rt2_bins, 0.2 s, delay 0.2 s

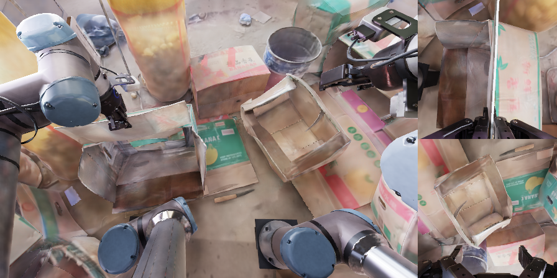R 374 -305 616, 48 2 -88, 0 100 2, 88. L 357 286 456, 0 0 -100, 98 21 0, 5. Camera 75 0 941, 43 2 -90, 2 -100 -2

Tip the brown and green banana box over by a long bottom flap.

0 128 128 128 128 128 128 0 113 125 122 128 128 128 185
